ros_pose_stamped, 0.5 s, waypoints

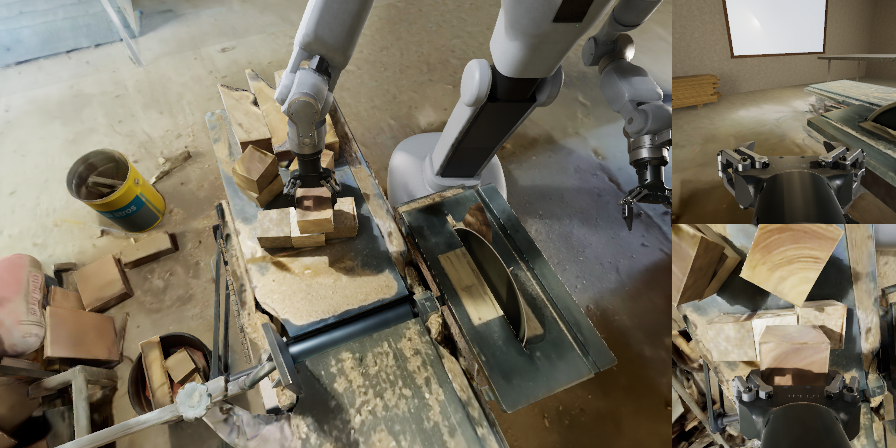R 497 -599 153, 27 4 -96, -5 100 3, 84. L 539 227 113, 95 -12 -27, -13 -99 -3, 102. Camera 923 -545 918, -45 0 -89, 0 100 0
right_pose: {position: {x: 0.4967, y: -0.5989, z: 0.1528}, orientation: {x: -0.024, y: 0.990, z: 0.017, w: 0.136}}
right_gripper: {position: 0.0836}
left_pose: {position: {x: 0.5385, y: 0.2272, z: 0.1134}, orientation: {x: 0.795, y: -0.062, z: 0.602, w: 0.029}}
left_gripper: {position: 0.1018}

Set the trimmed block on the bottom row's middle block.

right_pose: {position: {x: 0.4902, y: -0.6209, z: 0.1338}, orientation: {x: -0.059, y: 0.989, z: 0.010, w: 0.135}}
right_gripper: {position: 0.0673}
